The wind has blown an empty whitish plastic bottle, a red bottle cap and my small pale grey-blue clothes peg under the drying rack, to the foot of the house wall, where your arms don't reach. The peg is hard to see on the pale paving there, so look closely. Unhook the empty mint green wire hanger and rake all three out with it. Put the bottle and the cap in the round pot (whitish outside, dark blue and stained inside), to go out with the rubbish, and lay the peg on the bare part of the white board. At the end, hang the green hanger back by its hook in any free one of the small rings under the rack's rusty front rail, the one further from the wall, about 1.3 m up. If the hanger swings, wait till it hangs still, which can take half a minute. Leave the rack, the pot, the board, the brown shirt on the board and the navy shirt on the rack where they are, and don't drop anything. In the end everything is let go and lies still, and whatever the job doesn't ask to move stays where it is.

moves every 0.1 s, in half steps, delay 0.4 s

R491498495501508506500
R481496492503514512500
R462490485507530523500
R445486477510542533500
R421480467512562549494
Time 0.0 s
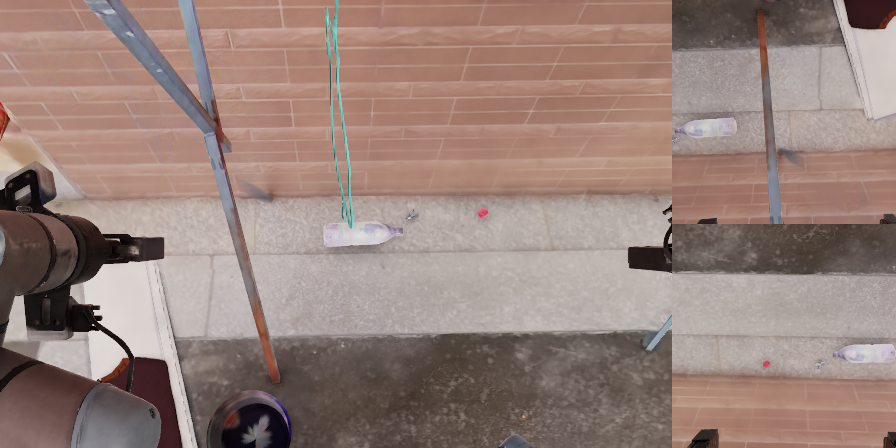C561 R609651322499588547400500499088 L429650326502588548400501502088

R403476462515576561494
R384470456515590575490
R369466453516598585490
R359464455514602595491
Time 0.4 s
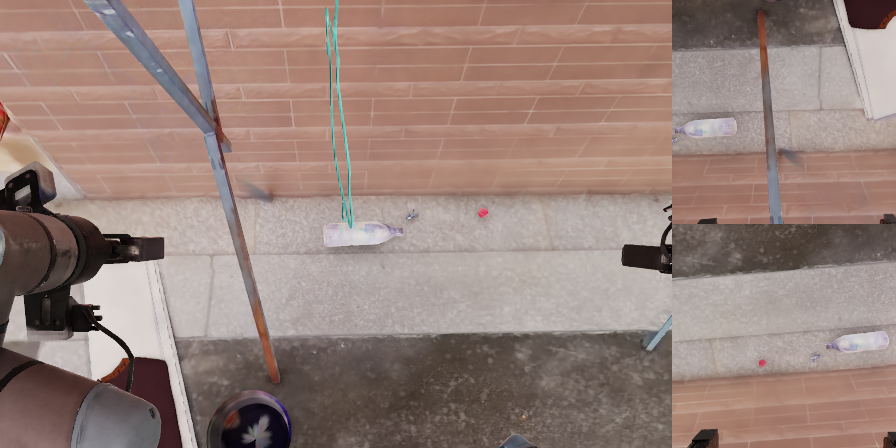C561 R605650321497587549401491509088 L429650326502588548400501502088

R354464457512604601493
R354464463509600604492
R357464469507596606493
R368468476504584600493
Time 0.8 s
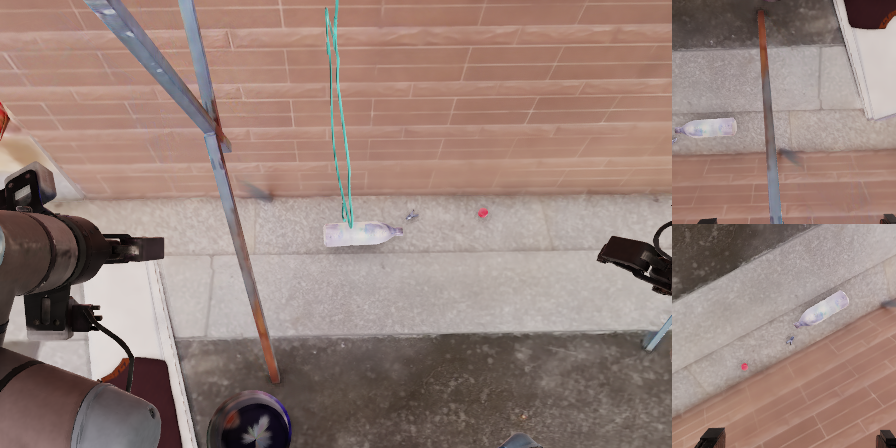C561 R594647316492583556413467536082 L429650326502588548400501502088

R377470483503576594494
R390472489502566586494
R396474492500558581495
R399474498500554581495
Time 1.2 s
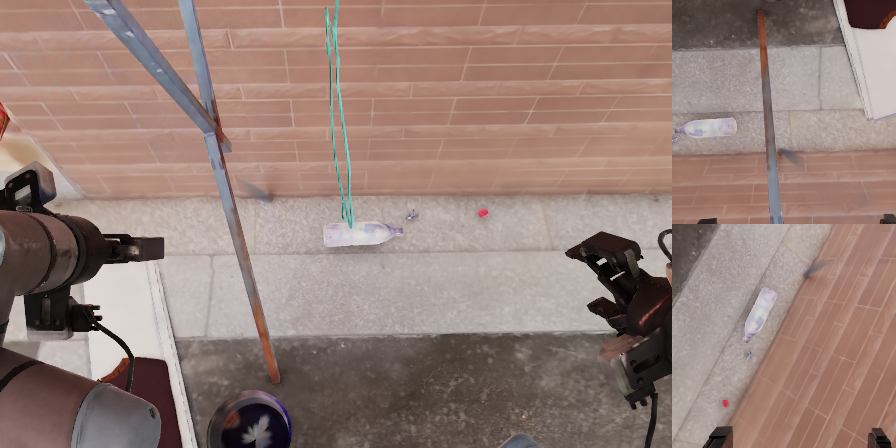C561 R575642311484573566462434565073 L429650326502588548400501502088

R399472500498552581495
R396472507497552587494
R390472509495554591495
R381470515492556600494
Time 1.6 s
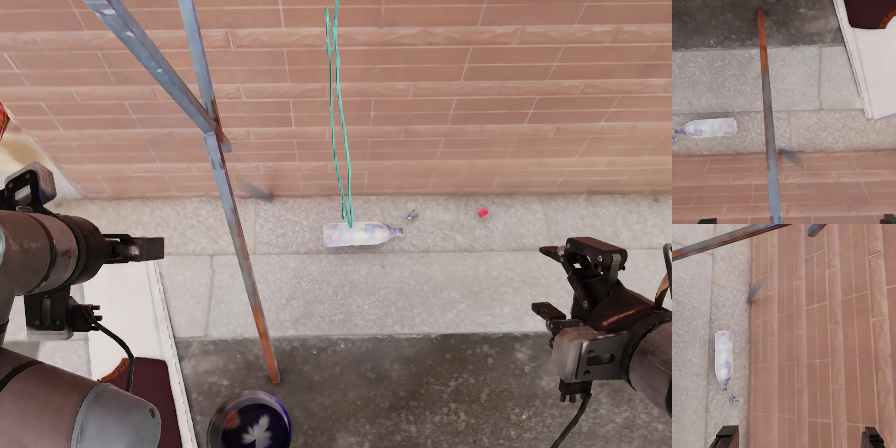C561 R561638310479566572507428569068 L429650326502588548400501502088

R373468517491556606494
R366466522488556612494
R360464525486556619494
R368468526486550613494
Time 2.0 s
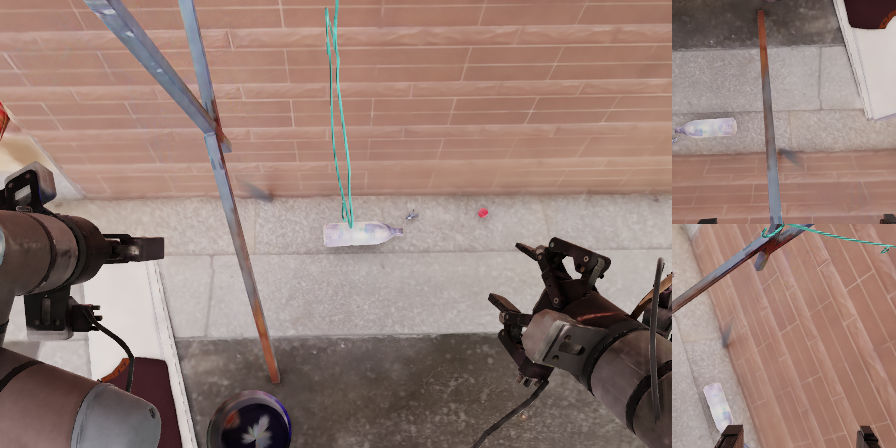C561 R550635310474559576543436564063 L429650326502588548400501502088

R378470523485544605495
R399478518488534586500
R423484513490526566500
R451490508493516541500
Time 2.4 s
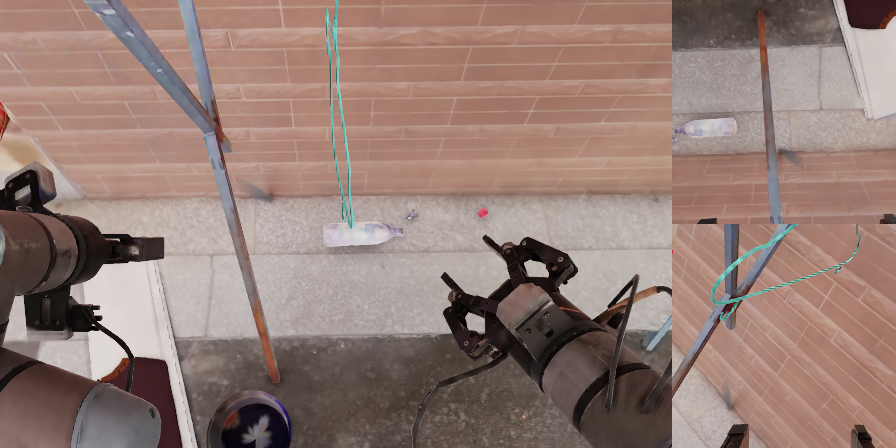C561 R537632313469551580576462553057 L429650326502588548400501502088

R470496506495510525500
R484498504497506512500
R492496503499502506500
R496496502
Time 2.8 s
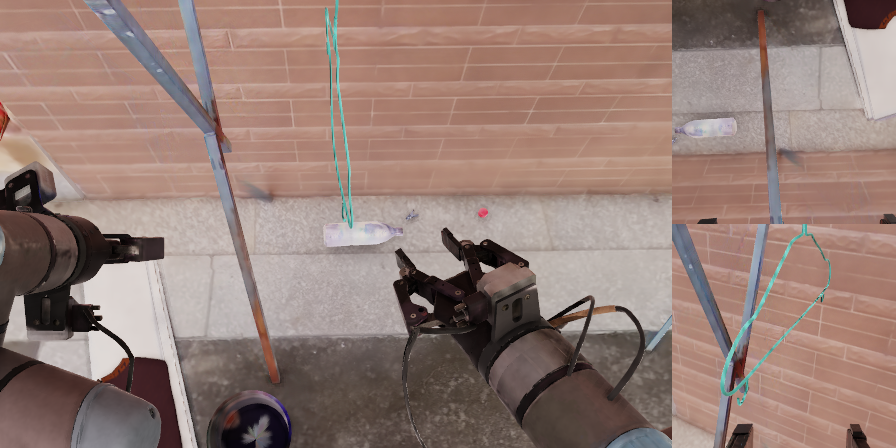C561 R525628315464542583591497541054 L429650326502588548400501502088

hold
hold
hold
hold
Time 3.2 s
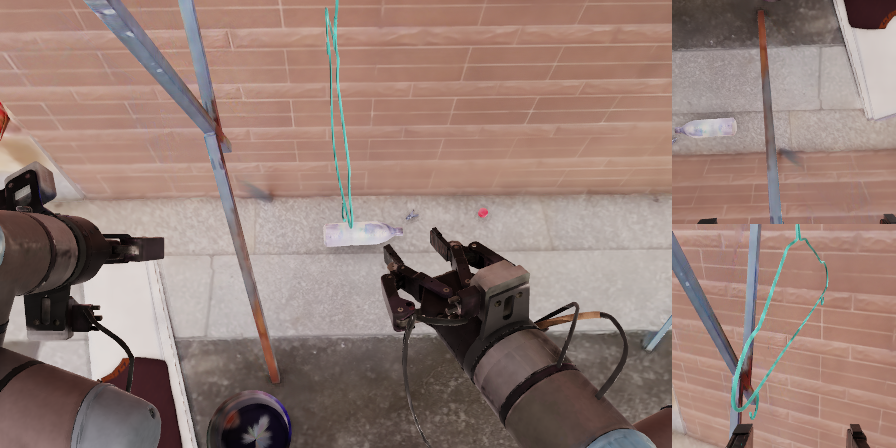C561 R522628316464541584592505538054 L429650326502588548400501502088

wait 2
R480504502500510500500
R460504505500518500500
R427508509500534500500
R401510512502546500500
R399516528502544500489
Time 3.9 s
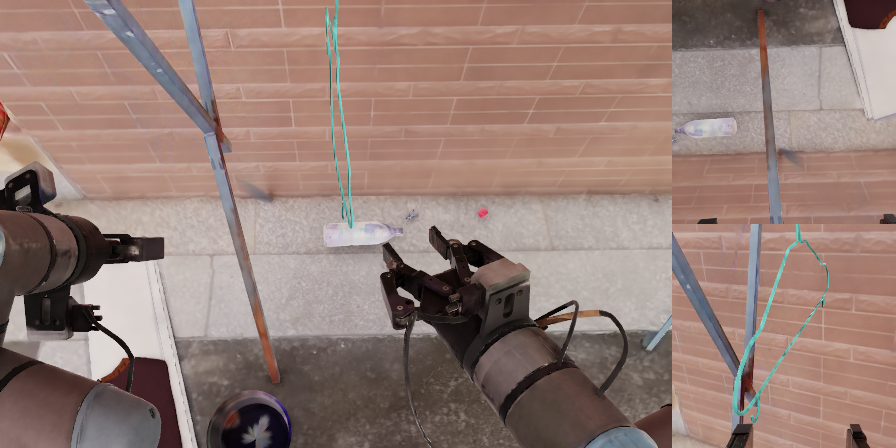C561 R522628316463541584592505538054 L429650326502588548400501502088

R406522542502538502489
R430526551502526502480
R451528558502516502480
R469530558502508500480
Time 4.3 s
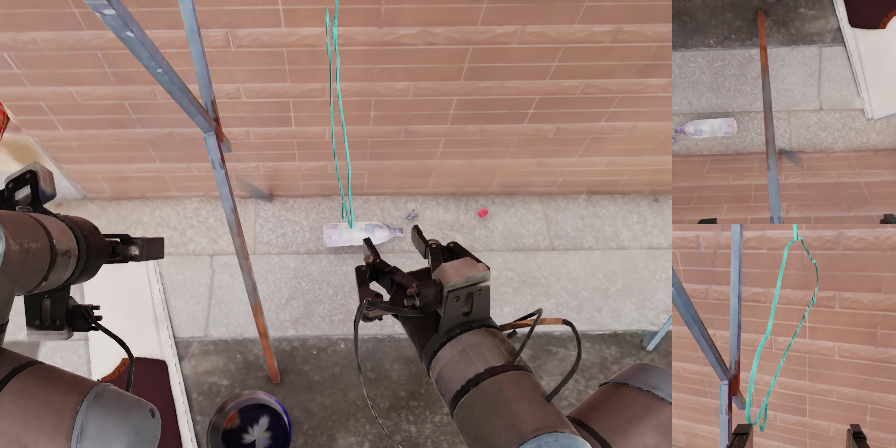C561 R515629318474542587596505527054 L429650326502588548400501502088

R479528559500504500484
R487522546500502500474
R494514531500500500476
R496508517500500500472
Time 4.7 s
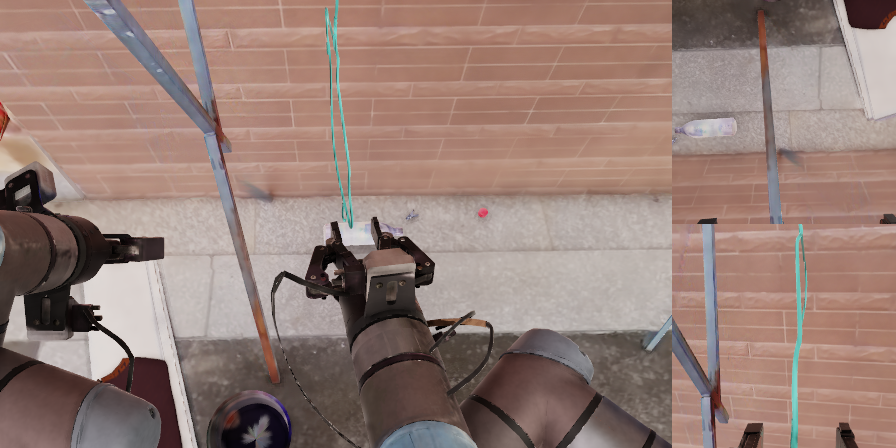C561 R506632323485541590599505514040 L429650326502588548400501502088

R499502508500500500474
R498500504500500500485
R500498502500500500490
R500500500500500500495
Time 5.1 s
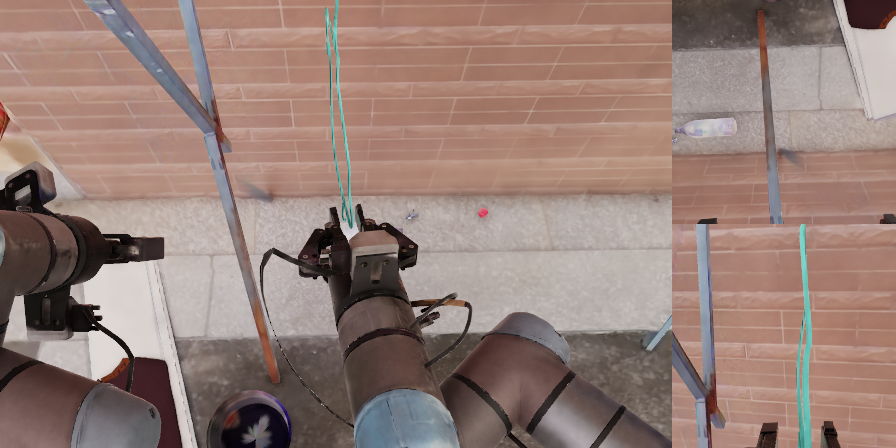C561 R504634329486541590599505513021 L429650326502588548400501502088

R500500500500500500495
R500500498500500500495
hold
R503498506506498499495
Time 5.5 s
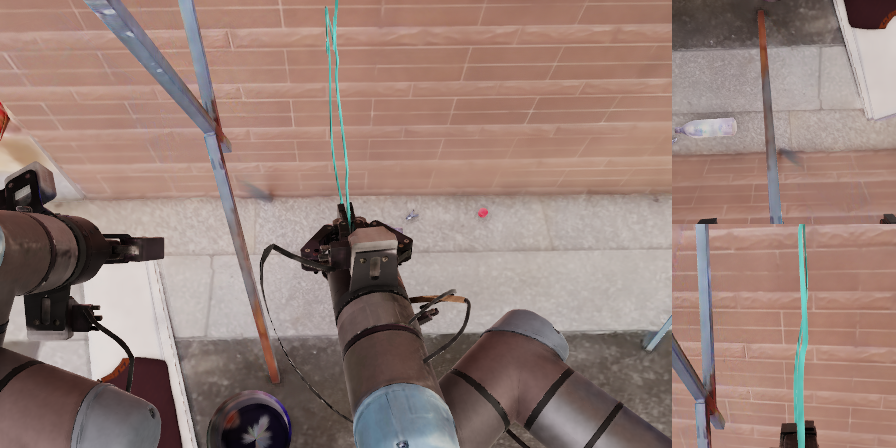C561 R504634330486541590599506513005 L429650326502588548400501502088

R505496511510498499495
R503506526518498500495
R501518538524498499495
R498526549530500500495
R497532555532500502495
R497534559534500502495
R497534561534500502495
R498532563537500504495
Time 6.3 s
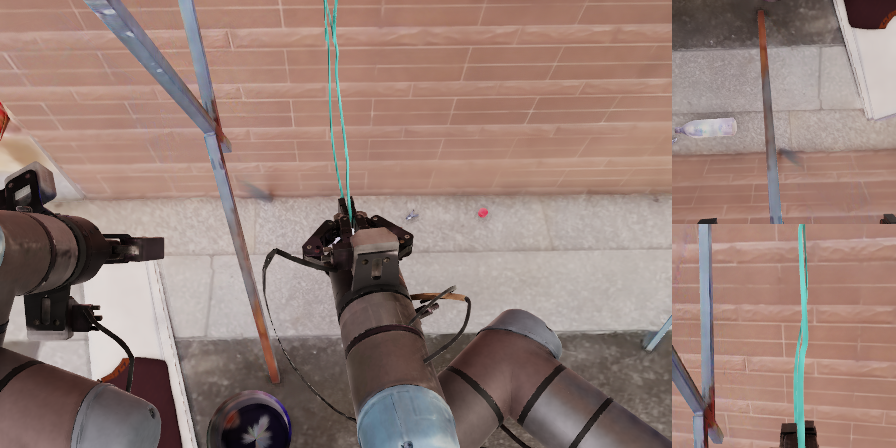C561 R504634333485534593599505514005 L429650326502588548400501502088

R496530565537500504495
R496528567539500503495
R496526569539500503495
R497524571539500503495
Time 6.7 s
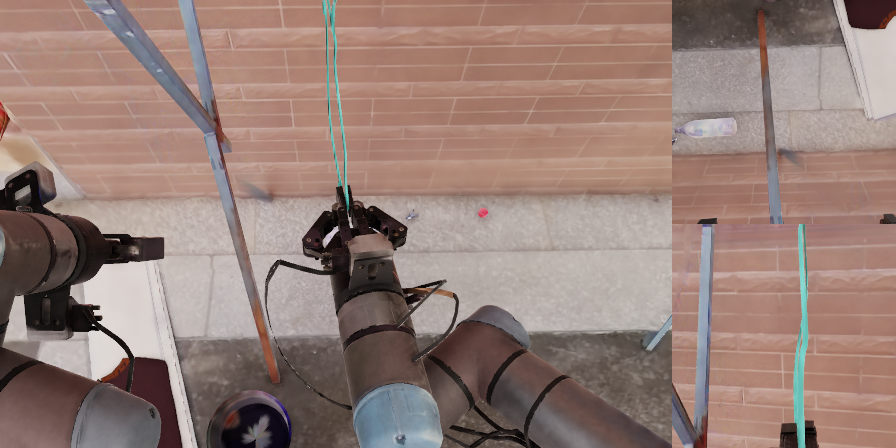C561 R503638340485521597599503515005 L429650326502588548400501502088

R497522573539500503495
R495518573539500503495
R495514573539500503495
R495510573539500503495
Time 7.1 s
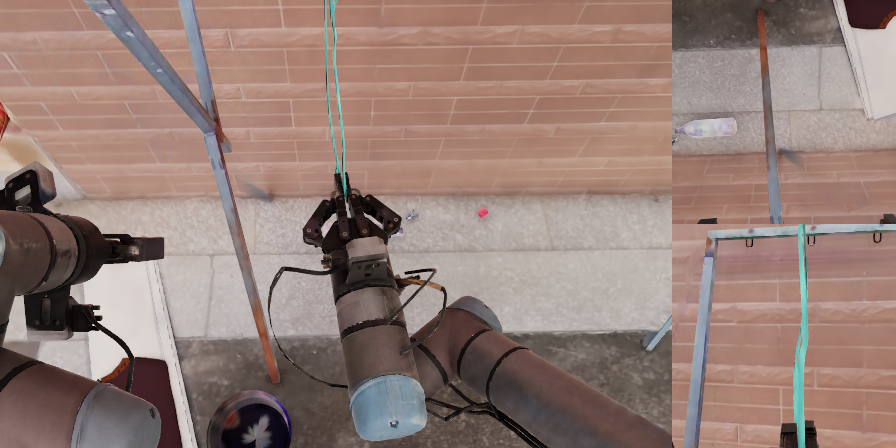C561 R503641347484507599599503516005 L429650326502588548400501502088

R495506573539500503495
R495502573541500503495
R495500571541502503495
R495496561539502503495
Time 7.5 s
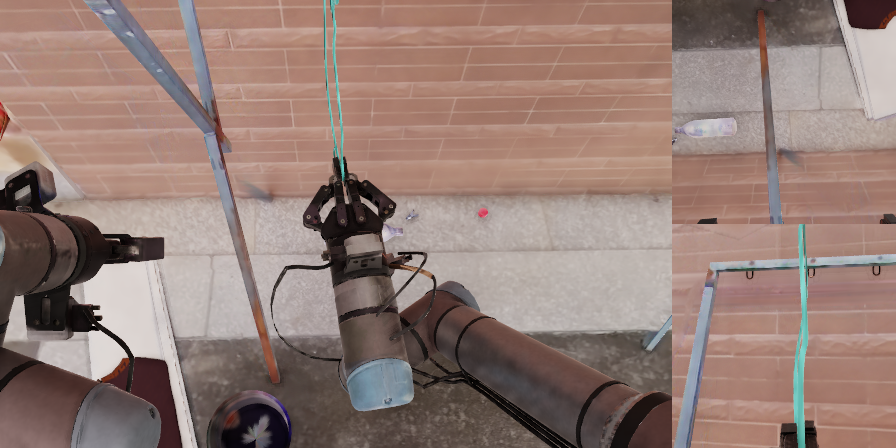C561 R502643357484489598599502516005 L429650326502588548400501502088

R496492551537502504495
R500490516527500503495
R502490486518500502495
R503492475510500501495
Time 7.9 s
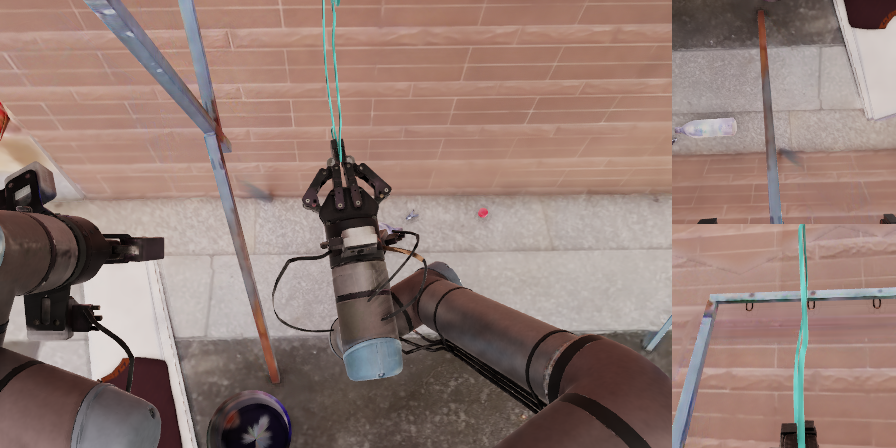C561 R501643366485472595599500516005 L429650326502588548400501502088

R503496477
R500500484
R501498490
R499498494
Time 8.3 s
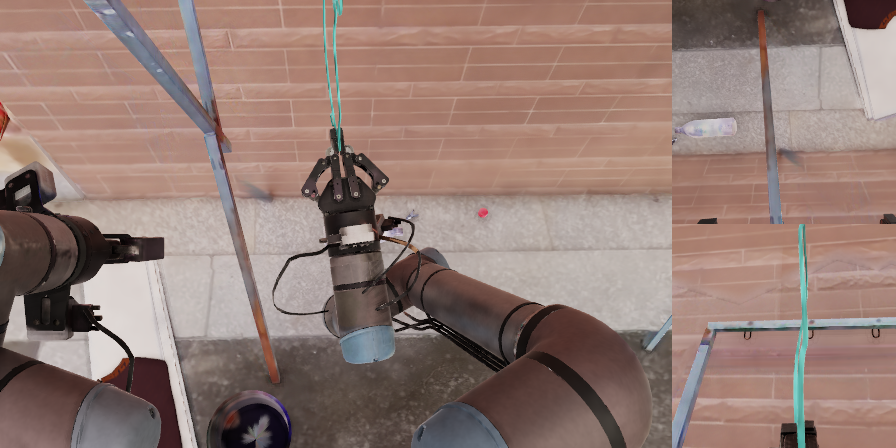C561 R501642369486461591599500516005 L429650326502588548400501502088

R500498496
hold
hold
hold
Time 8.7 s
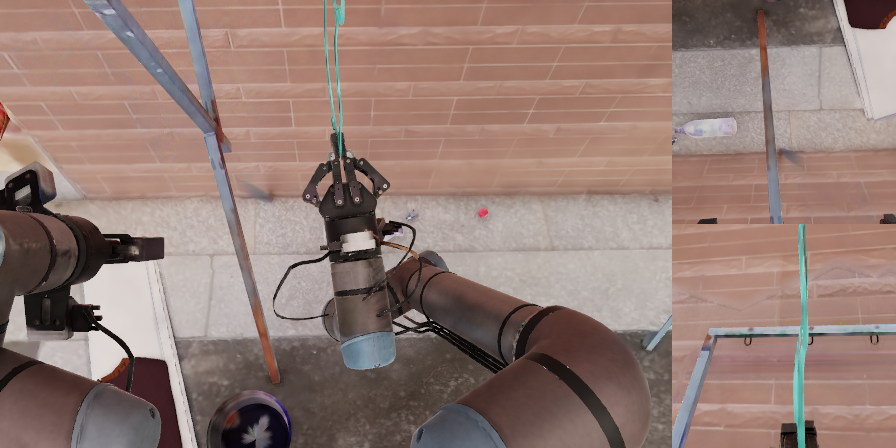C561 R501642367486459590599500516005 L429650326502588548400501502088

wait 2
R500526498
R502550496
R501600492
R501644492496500500495
R505678507487502510495
R509700525478504521495
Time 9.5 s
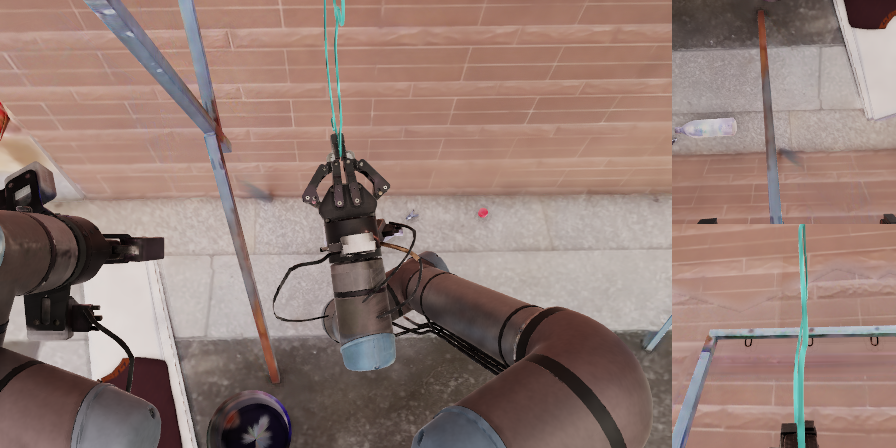C561 R501642366486459590599500516005 L429650326502588548400501502088

R514698553464506535495
R519692576453510546495
R521682592446512553495
R525676604441512558495
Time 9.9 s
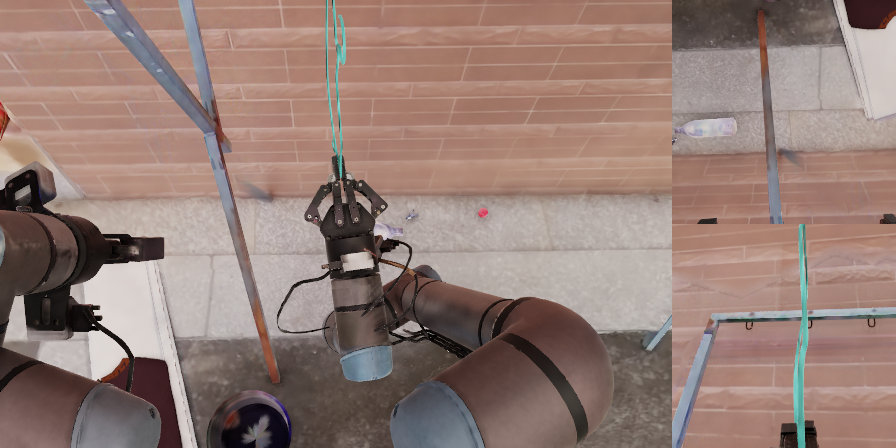C561 R501654366486460590599500515005 L429650326502588548400501502088

R525672608439514560495
R525670610437514562495
R528670611437516562495
R528670611437516562495
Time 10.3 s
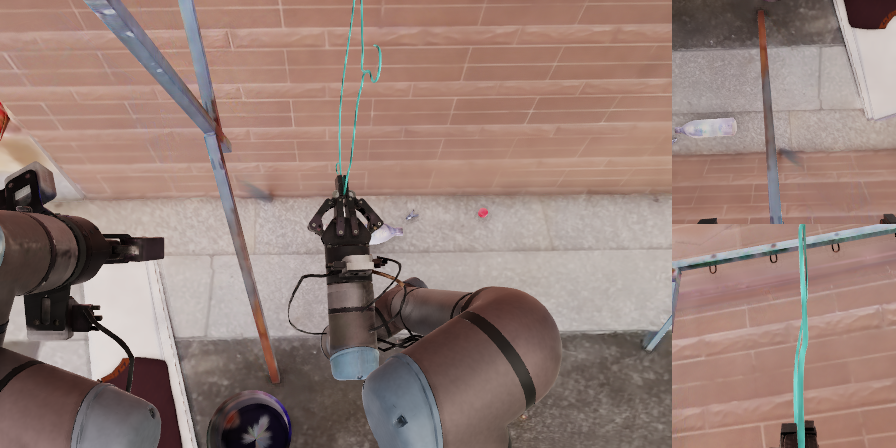C561 R504680374495476597597520510005 L429650326502588548400501502088

R528670611437516562495
R527672609437514562495
R525672610437514562495
R525672610437514562495
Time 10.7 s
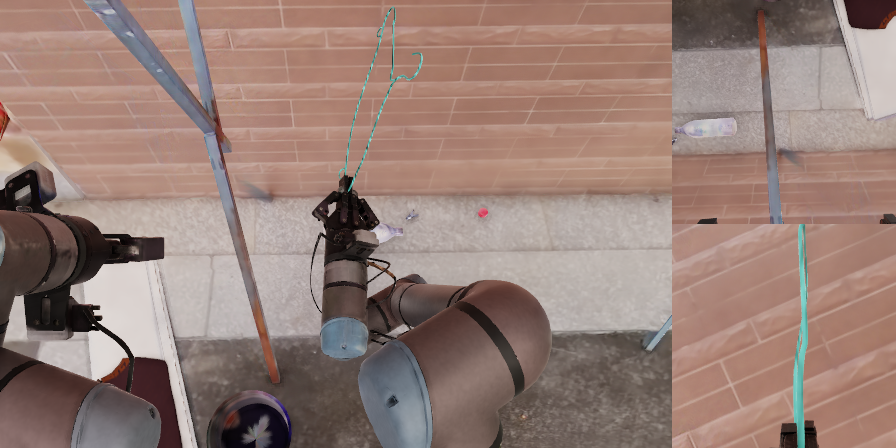C561 R506700387503501600589545497005 L429650326502588548400501502088

R525670610435514562495
R525670608435516562495
R525670608435516562495
R525668608435516562495
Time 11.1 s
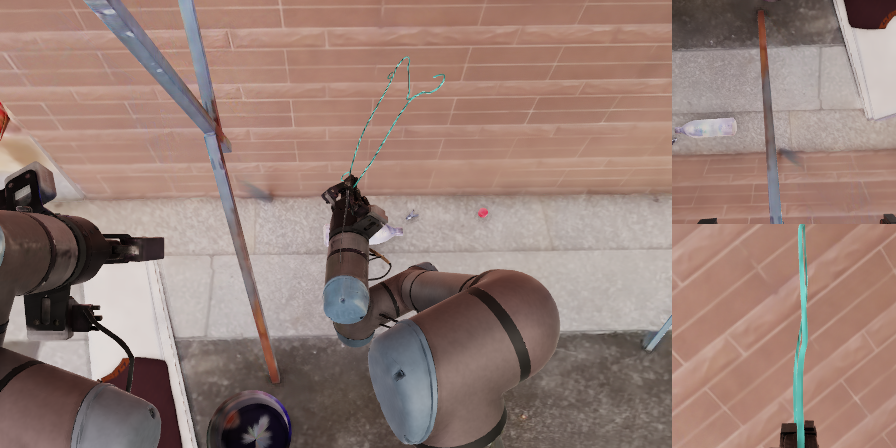C561 R509720400504528596575563478005 L429650326502588548400501502088

R525668606435516562495
R525668606435514562495
R525666606435514562495
R525666606435514562495
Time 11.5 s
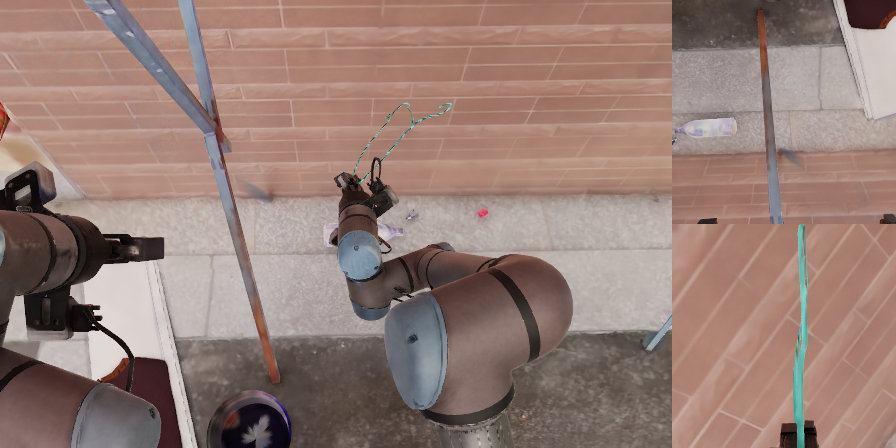C561 R511740414499553585555571456005 L429650326502588548400501502088

R525664606435514562495
R525664606435516562495
R522654600441514560495
R522646594445514557495
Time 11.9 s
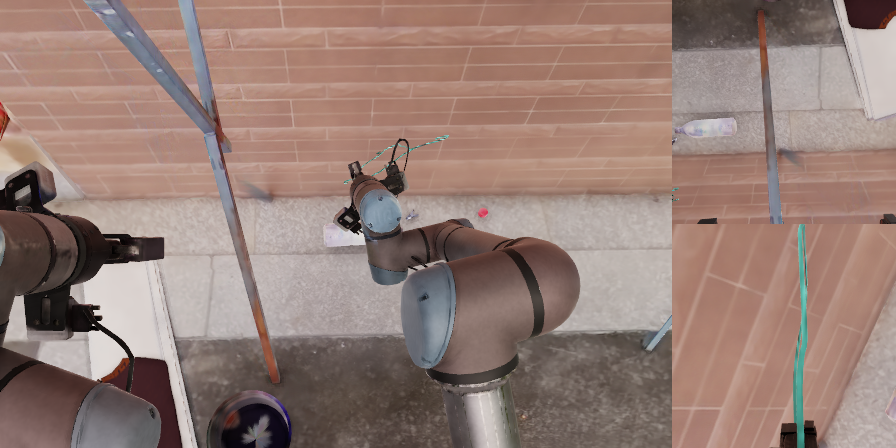C561 R514760427487572568534568435005 L429650326502588548400501502088

R517620576453512546495
R515596561462510537495
R511566539475506525495
R509542523484504516495
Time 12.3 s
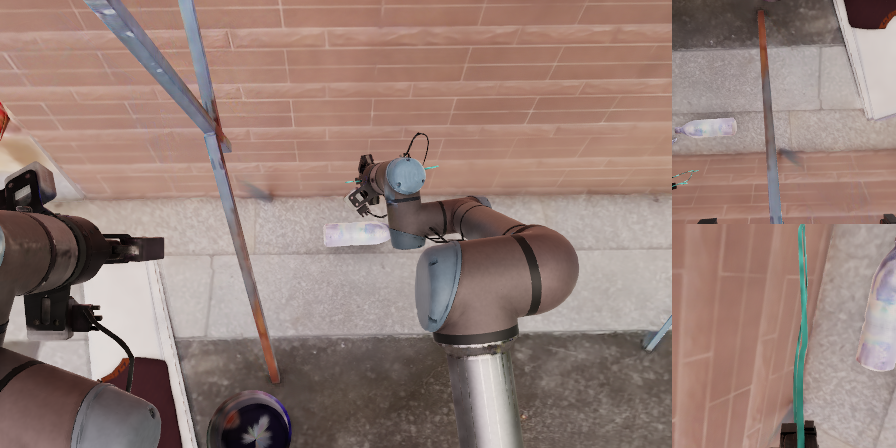C561 R516779439470582549514554417005 L429650326502588548400501502088

R506524513491502509495
R505514505495502505495
R504508503
R504506502
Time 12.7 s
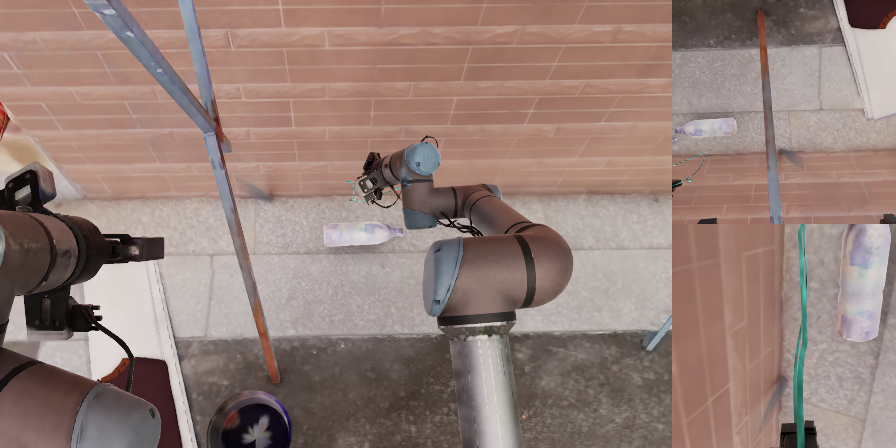C561 R518790447459583537503542409005 L429650326502588548400501502088

R504506502
R502504500
hold
hold
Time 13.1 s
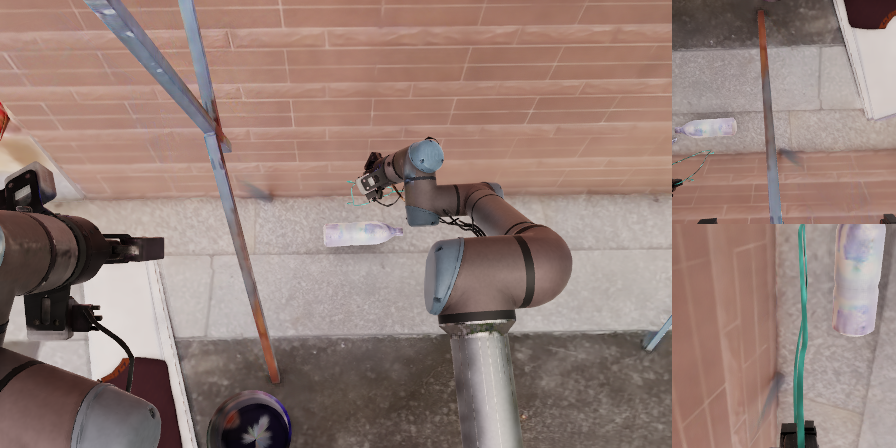C561 R518792448456583535501539408005 L429650326502588548400501502088

hold
hold
R499522512498500498495
R497544527494500499495
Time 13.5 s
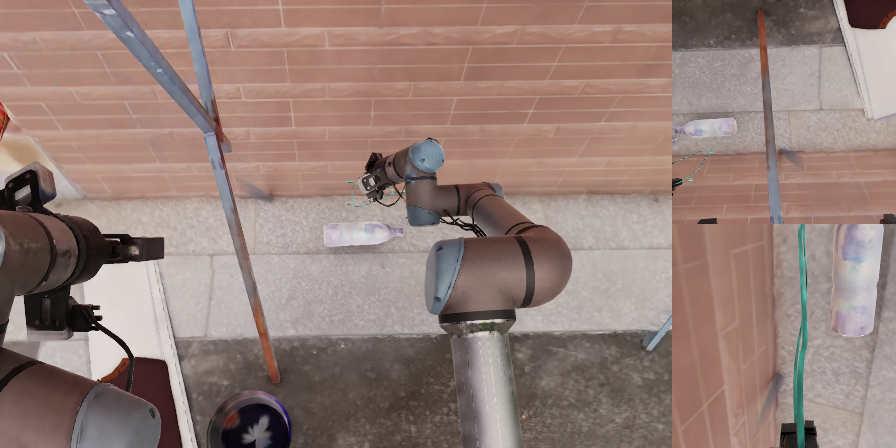C561 R519793448456583534500538408005 L429650326502588548400501502088

R496580547490498497495
R496606563486498498495
R496612563486498498495
R495610557486498498495
R495588529486498498495
R498566504484498498495
R499542460488500499495
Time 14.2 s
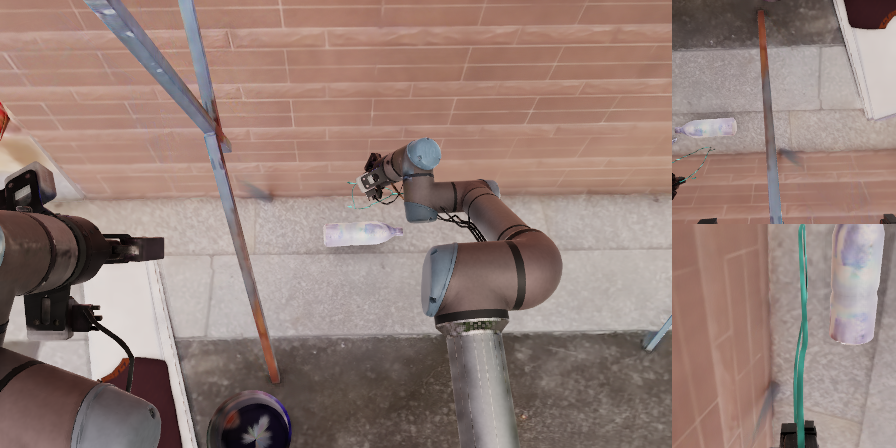C561 R519801453457585531501535406005 L429650326502588548400501502088

R502524421490500499495
R505512391
R505498373
R505494360
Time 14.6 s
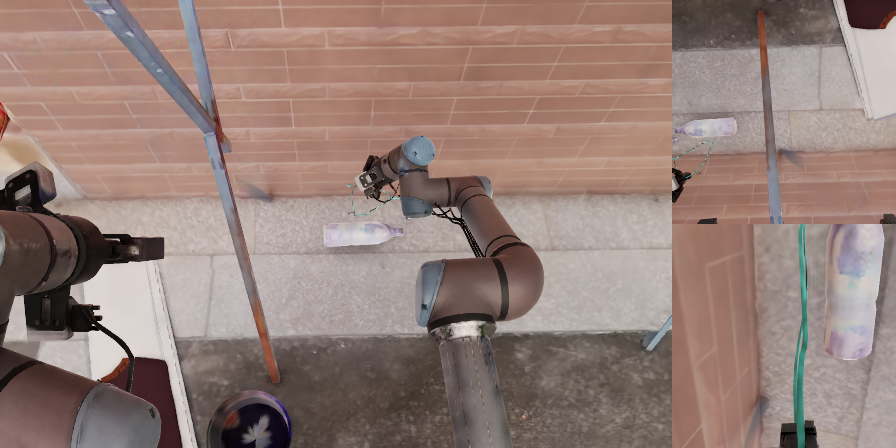C561 R518813458457587526502529404005 L429650326502588548400501502088

R506494352
R506492348
R508492348
R508492348
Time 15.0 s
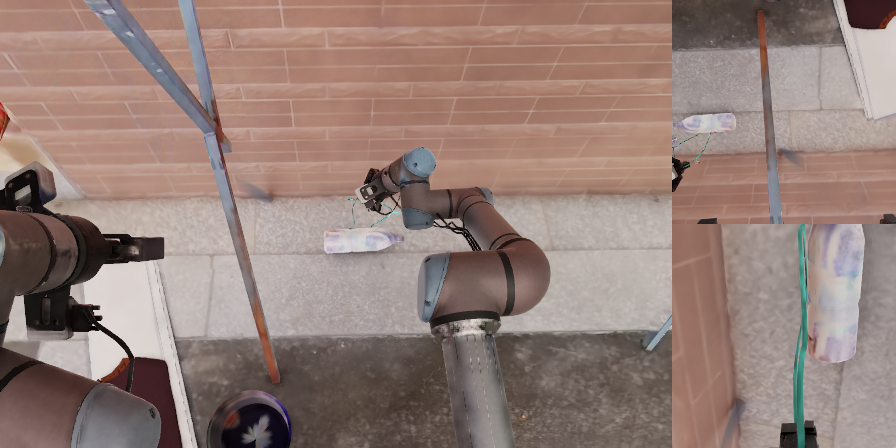C561 R519816447458588522502526403005 L429650326502588548400501502088

R508492348
R508494348
R508494348
R508494348
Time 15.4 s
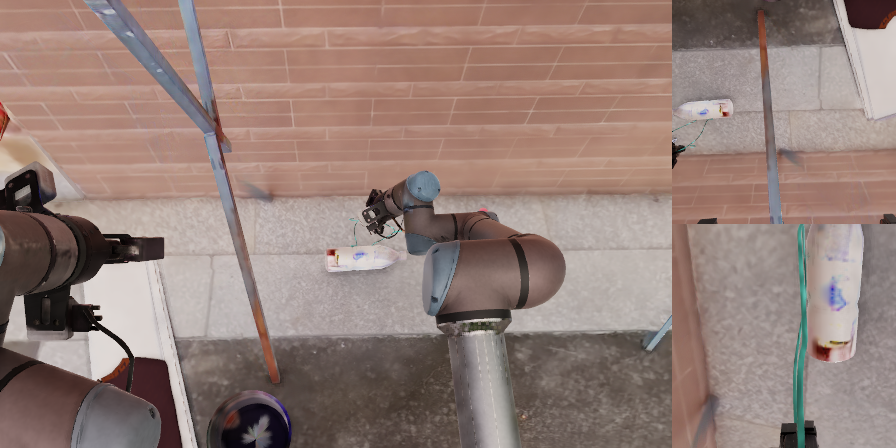C561 R520816429458588522501525403005 L429650326502588548400501502088

R508494350
R508494350
R506494350
R506494350
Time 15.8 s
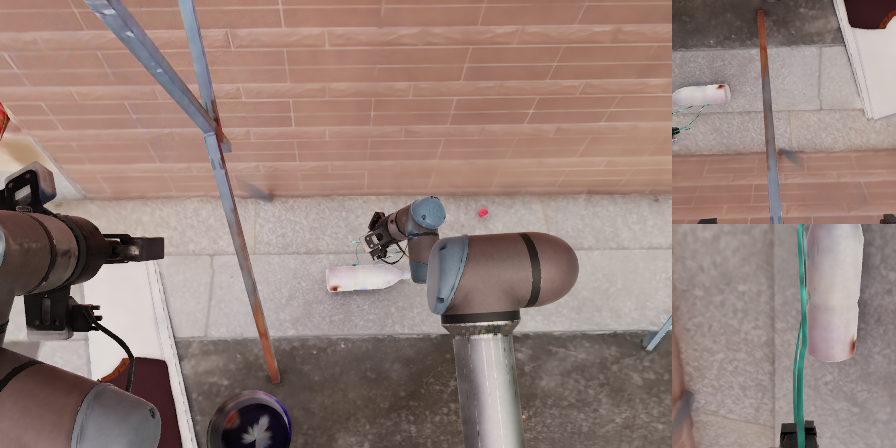C561 R521816411458588522501525403005 L429650326502588548400501502088

R506494350
R508494350
R508494350
R508494350
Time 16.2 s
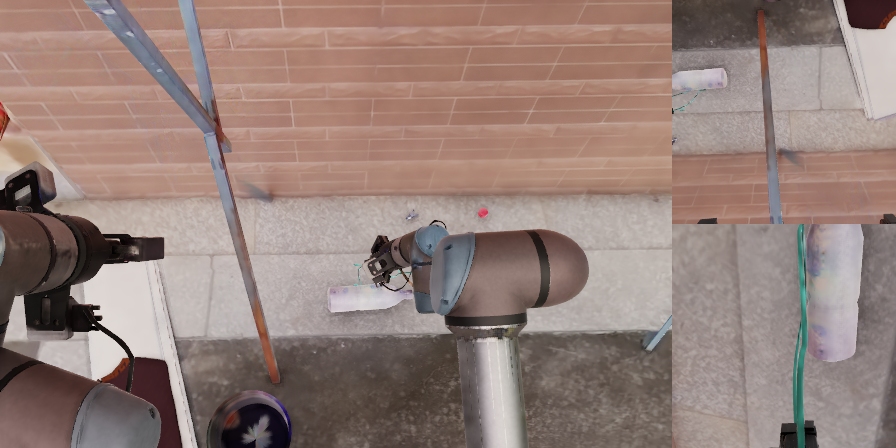C561 R522816392458588522501525403005 L429650326502588548400501502088

R508494350
R508494350
R508494350
R508494350
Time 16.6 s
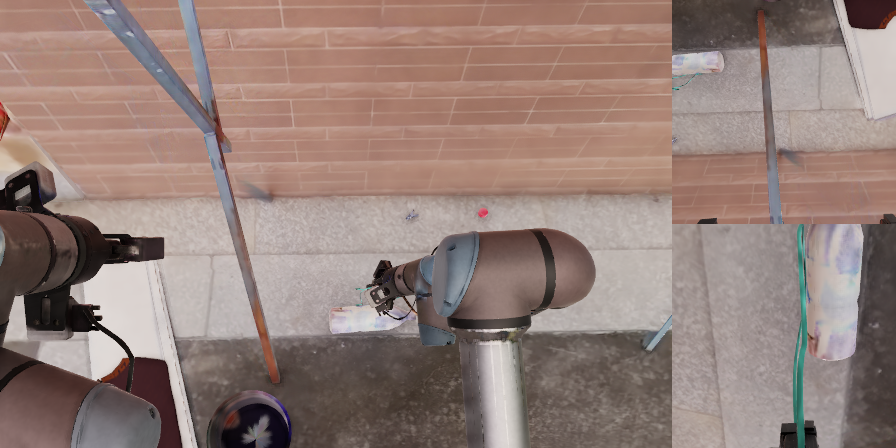C561 R524816374458588522501525403005 L429650326502588548400501502088

R508496350
R508498364
R505500378
R504498415
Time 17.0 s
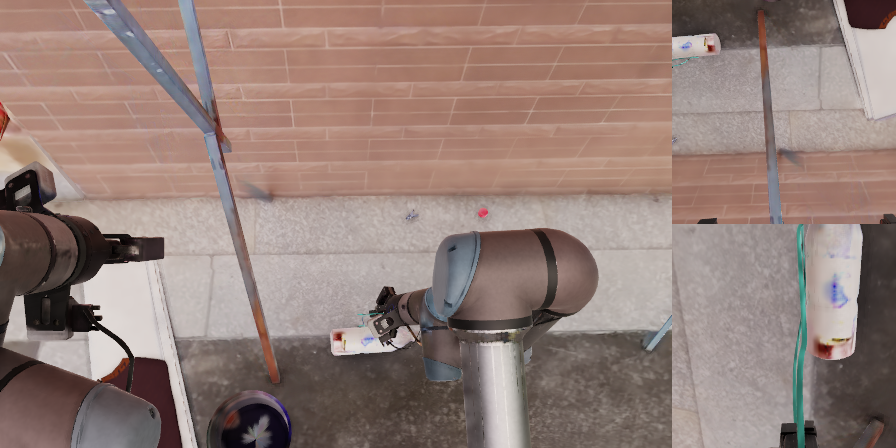C561 R525815356458588522501525403005 L429650326502588548400501502088

R501498445
R500498470
R500500484
R499500492
